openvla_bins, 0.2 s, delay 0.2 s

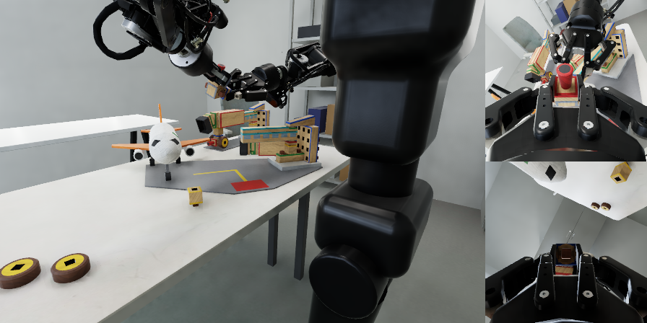R -43 -179 704, -78 42 -47, 62 62 -48, 31. L -58 -201 658, 30 6 95, 77 57 -28, 32. Camera 296, 0 -96 -29

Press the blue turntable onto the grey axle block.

128 127 128 132 128 123 0 129 129 128 124 128 131 0
